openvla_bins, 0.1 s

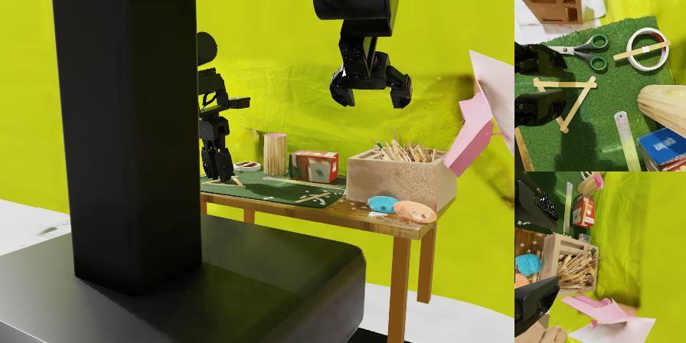R 251 -135 1059, 32 41 85, 91 10 -39, 82. L -103 14 1333, 12 94 32, 69 16 -71, 22. Camera 310, 0 -98 -21

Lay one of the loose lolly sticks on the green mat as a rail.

128 128 128 128 128 128 255 128 127 127 128 128 128 0
